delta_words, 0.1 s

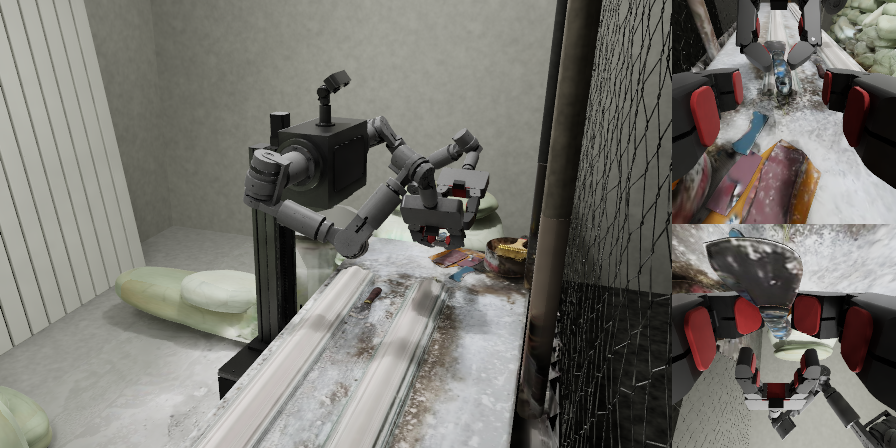R 338 727 1804, 23 71 67, -95 0 33, 3. L 386 688 1914, -37 35 -86, -91 5 41, 106. Base. Head 8 52. Camera 853, 0 34 94, 100 0 0

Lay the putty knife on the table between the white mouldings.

R left 12 up 26 near 21 tipaway 0 close 3 L right 11 up 26 away 26 close 1 B500500500 E500500
